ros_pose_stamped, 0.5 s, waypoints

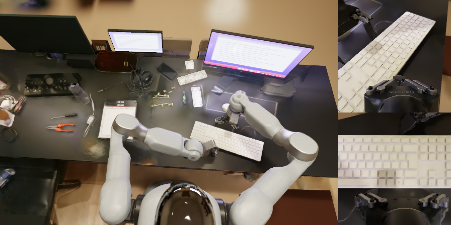R 452 -282 40, -20 6 -98, 28 96 1, 102. L 325 -244 50, 20 -61 -77, -95 -33 1, 0. Camera 59 35 1282, 37 2 -93, 5 -100 -1
right_pose: {position: {x: 0.4518, y: -0.2819, z: 0.0405}, orientation: {x: -0.139, y: -0.985, z: -0.018, w: 0.103}}
right_gripper: {position: 0.1018}
left_pose: {position: {x: 0.3251, y: -0.2442, z: 0.0500}, orientation: {x: 0.767, y: -0.545, z: 0.273, w: 0.200}}
left_gripper: {position: 0.0000}

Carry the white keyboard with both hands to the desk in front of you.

right_pose: {position: {x: 0.4383, y: -0.2764, z: 0.0443}, orientation: {x: -0.131, y: -0.984, z: -0.020, w: 0.115}}
left_pose: {position: {x: 0.3506, y: -0.2450, z: 0.0681}, orientation: {x: 0.767, y: -0.537, z: 0.298, w: 0.187}}
